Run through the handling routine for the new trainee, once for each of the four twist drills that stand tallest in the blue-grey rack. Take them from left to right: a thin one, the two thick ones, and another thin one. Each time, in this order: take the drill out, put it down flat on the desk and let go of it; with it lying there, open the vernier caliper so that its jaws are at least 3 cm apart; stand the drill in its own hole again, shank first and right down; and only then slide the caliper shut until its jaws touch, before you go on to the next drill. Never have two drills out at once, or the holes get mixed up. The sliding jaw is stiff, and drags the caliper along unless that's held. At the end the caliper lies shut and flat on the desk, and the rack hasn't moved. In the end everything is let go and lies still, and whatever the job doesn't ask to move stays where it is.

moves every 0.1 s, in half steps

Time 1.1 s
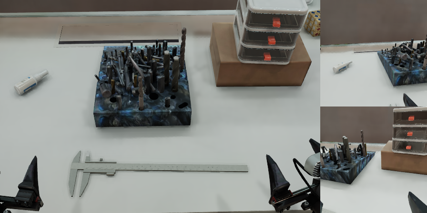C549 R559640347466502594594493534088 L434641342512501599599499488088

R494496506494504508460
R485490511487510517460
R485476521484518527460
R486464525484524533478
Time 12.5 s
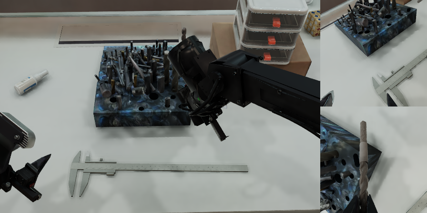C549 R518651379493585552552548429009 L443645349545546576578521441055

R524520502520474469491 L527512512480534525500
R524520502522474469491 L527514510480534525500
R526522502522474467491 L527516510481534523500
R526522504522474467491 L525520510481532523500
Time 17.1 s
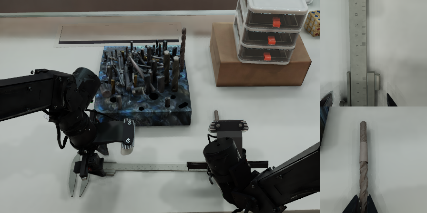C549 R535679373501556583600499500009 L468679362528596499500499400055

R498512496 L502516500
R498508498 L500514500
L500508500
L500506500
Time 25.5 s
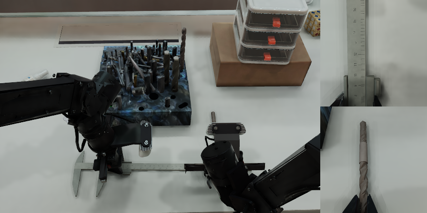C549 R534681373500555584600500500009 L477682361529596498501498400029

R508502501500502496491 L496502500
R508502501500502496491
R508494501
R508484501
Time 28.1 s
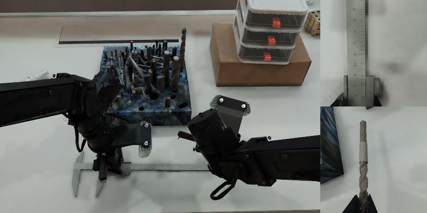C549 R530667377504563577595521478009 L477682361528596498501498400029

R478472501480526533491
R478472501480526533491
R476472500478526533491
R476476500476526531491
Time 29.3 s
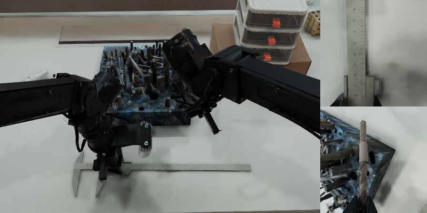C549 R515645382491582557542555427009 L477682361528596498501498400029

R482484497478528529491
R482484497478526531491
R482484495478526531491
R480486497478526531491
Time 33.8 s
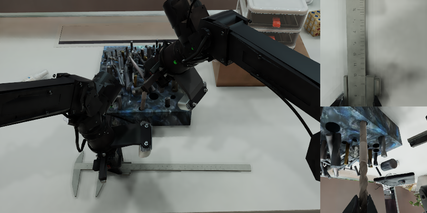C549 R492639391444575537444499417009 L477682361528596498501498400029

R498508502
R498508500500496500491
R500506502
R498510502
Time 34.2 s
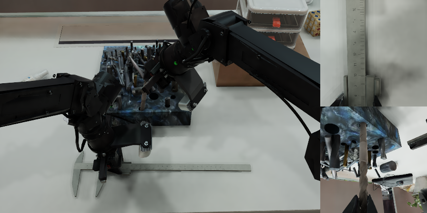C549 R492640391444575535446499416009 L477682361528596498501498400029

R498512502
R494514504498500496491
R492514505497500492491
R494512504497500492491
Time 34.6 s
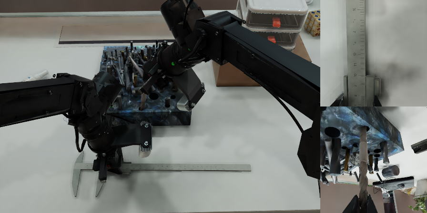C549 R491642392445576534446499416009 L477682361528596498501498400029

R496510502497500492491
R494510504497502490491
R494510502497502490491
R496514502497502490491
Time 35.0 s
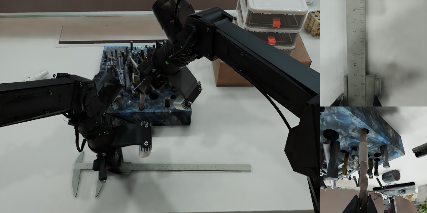C549 R489644393449580532446499416009 L477682361528596498501498400029

R496514504495502490491
R496512502495502492491
R500512500496502494491
R500512498
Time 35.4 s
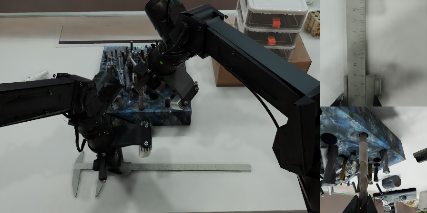C549 R488646393452582530446499416009 L477682361528596498501498400029

R500508500
R500504500
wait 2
R500502500500500498525
R500502500500500498525
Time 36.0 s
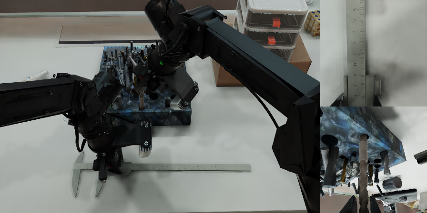C549 R488647394453583530446499416022 L477682361528596498501498400029

R502496496500500498518
R506492496
R515478491
R521462485
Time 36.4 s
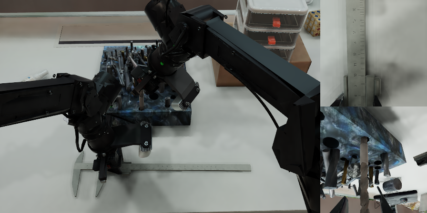C549 R489646393454584529446499416032 L477682361528596498501498400029

R536468474496502494500
R548484467495504488500
R563514462491506481500
R567530460487506477500
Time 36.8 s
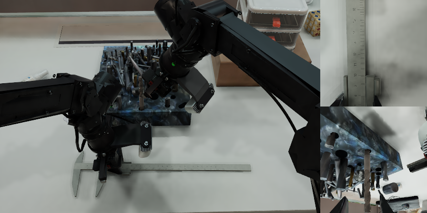C549 R497644386461588527444500417032 L477682361528596498501498400029

R552524469491506481500
R552526469491506479474
R554532463489506477474
R561538460488508475486
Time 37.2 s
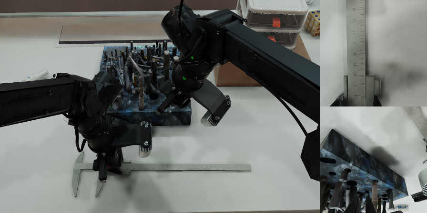C549 R507651380474594522441503419006 L477682361528596498501498400029

R561540460490508475500
R561540462490508475500
R560540464490508475500
R544526475491506483500
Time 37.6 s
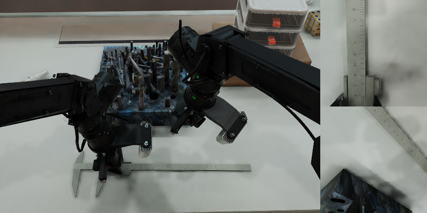C549 R517659373488598517439506421005 L477682361528596498501498400029

R546526473491508483500
R552534467489508479500
R558542464490508475500
R542524477493506484500
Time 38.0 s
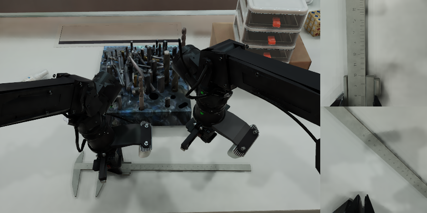C549 R525666368500599511437509423005 L477682361528596498501498400029

R535520480495506486500
R537522478493506484500
R540526476491506483500
R533522480493506486500
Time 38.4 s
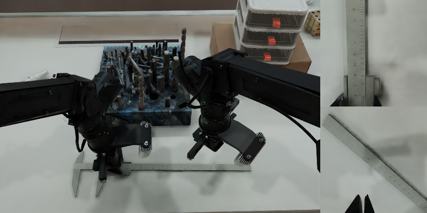C549 R530670365508599508435511425005 L477682361528596498501498400029

R527516486495504488500
R523512487495504490500
R521512487495502490500
R523514485495502490500
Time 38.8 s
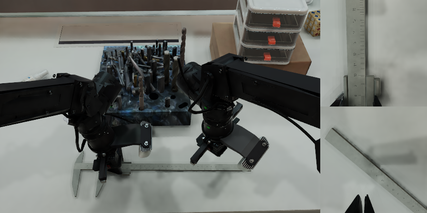C549 R532672363512599507435513425005 L477682361528596498501498400029

R523514485495502490500
R521512487495504492500
R519510489495504492500
R519510491497502492500
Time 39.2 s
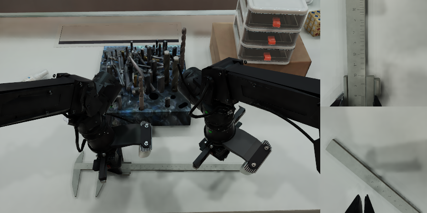C549 R534674362515599505434514426005 L477682361528596498501498400029

R515506491496502494500
R510504495
R510502495
R510502495
R510500495
R508500495
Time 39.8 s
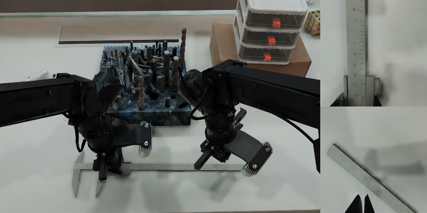C549 R535674361516599504434514426005 L477682361528596498501498400029

R508500495
R506500496
R504500498
hold
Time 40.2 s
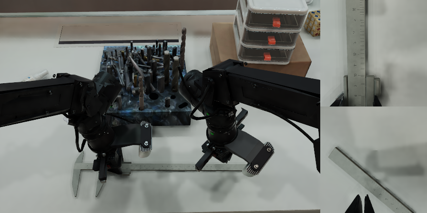C549 R536674361517598503434514426005 L477682361528596498501498400029

hold
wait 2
R500510500
R500518502
R500526504
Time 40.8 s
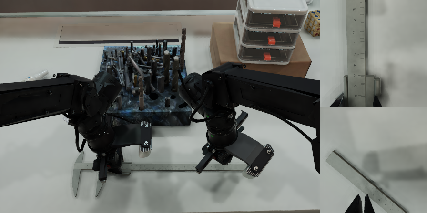C549 R536676361518598503434514426005 L477682361528596498501498400029

R500528506
R498524506
R498520506
R498520504
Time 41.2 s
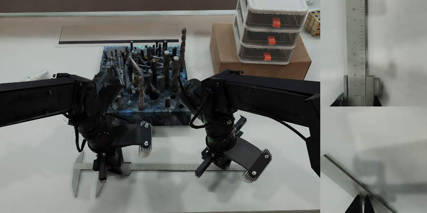C549 R536680361518598503434514426005 L477682361528596498501498400029

R498522504
R498518502
R498516504
R498518504
R498518504
R502516502 L492500499
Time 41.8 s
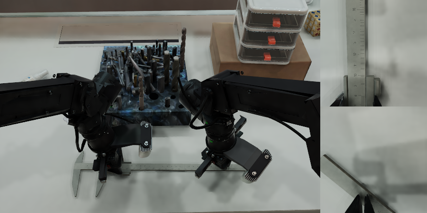C549 R536680361518598503434515426005 L477682361528596498501498400029

R508516503 L484500501
R512518503 L470500500
R514518503 L458500499
R514516503 L458500499
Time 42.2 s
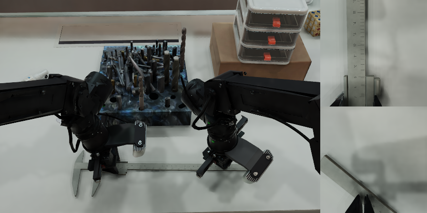C549 R537680361517599504434514426005 L474682362531595499500498400029

R512518501 L462500498499498508490
R510518501 L462500496499498508490
R510516499 L462500498499498508490
R510516499 L464500498499498508490
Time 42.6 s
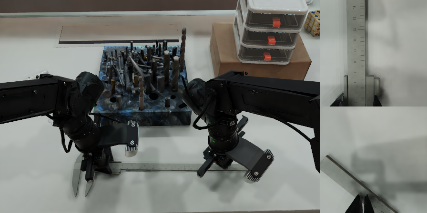C549 R537680361516599505434514426005 L471682362532595499500499400029

R510518499 L468500498499498508490
R510518499 L468500498499498508490
R510516499 L466500498499498508490
R510516499 L468500498499500508490
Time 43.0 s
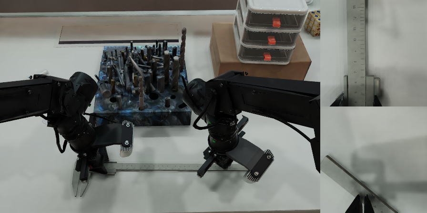C549 R537680361516599505434514426005 L468682362532595499500499400029

R510518499 L474500498497500508490
R510518499 L478500499497498510490
R510516499 L482500499499498508490
R510516499 L484500499499498508490
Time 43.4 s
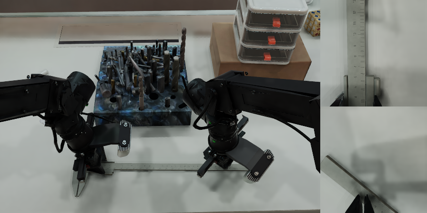C549 R537680361516599505434514426005 L467682362532595499500498400029

R510518499 L484500499499498508490
R510516499 L484500497499498508490
R510516499 L484500499499498508490
R510518499 L486500499500500506490
R510516499 L490500499
R510516499 L490500499
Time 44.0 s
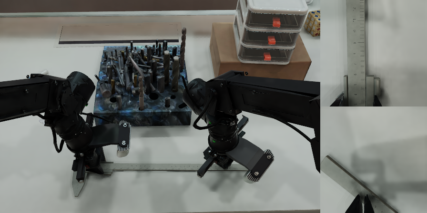C549 R537680361516599505434514426005 L467682361531595498501498400029

R510500499496500498529 L490500499
R510480499496500498529 L490500499
R497458508500498504517 L492500501
R485438521505498510500
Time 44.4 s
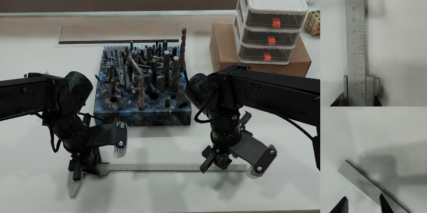C549 R538676363517598504434515427032 L464682361528596498501497400029

R471422544511498519500 L508500503
R467416552513498523500 L508500503
R460414562516496529500 L506500502
R456416567516496531500 L504500502
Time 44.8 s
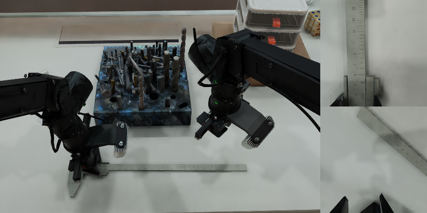C549 R533662373505599513432513428032 L464682361528596498501497400029

R449418577518494533500 L504500502
R445422579520494533500 L504500502
R439428580520494535500 L504500500
R437432582520494535500 L504500498
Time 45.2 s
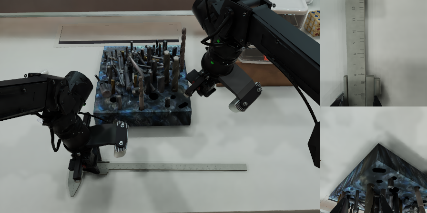C549 R522646391482594528431508428032 L464682362528596499501498400029

R441450572518494531500
R446464561516496529500
R451470553514496525500
R446478555514496525500
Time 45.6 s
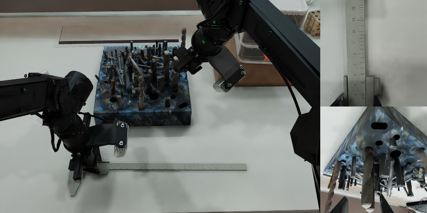C549 R514641403468588536431504428032 L464682362528596499501498400029

R447486553515496523500
R453490543513496521500
R460496535511496517500
R462500530511496515500
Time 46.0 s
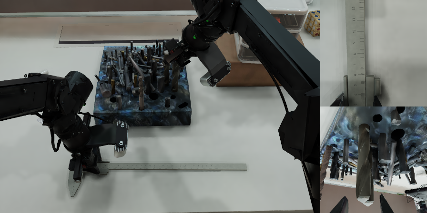C549 R508642410461583540431502428032 L464682362528596499501498400029

R464504524509496513500
R469502520507496512500
R473500514505496510500
R475500510505496508500
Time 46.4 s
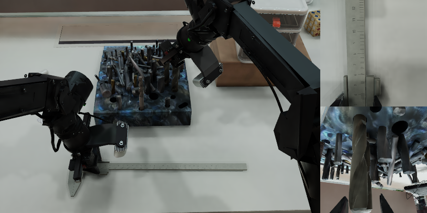C549 R504645413457581541431501427032 L464682362528596499501498400029

R479500511506498506500
R479500511504498506500
R481502511504498506500
R483500509504496504500
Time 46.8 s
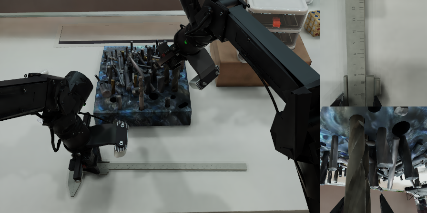C549 R503647414457580541431500428032 L464682362528596499501498400029

R484492507506496504500
R486490505506496504500
R488488503506498506500
R488486503504498506500
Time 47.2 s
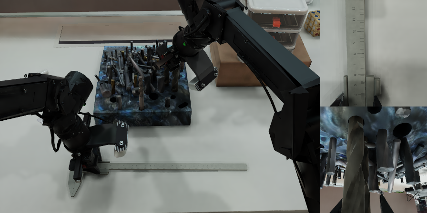C549 R502649414457581541431500428032 L465682361528596499501498400029

R488482503506496504500
R490480503506496504500
R492492501
R494492502
